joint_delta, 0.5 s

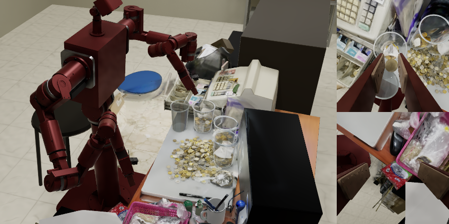R joints 136 -57 -90 -116 46 138 -18, 330 -414 152, 23 1 -97, 62 -78 14, 74. L joints -3 92 -7 -101 -65 116 -125, 425 170 244, 43 25 -87, 50 -87 -1, 18. Camera 880 -1475 1280, -28 78 -56, 94 34 0

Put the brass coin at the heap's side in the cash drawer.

L650421349458516544684496
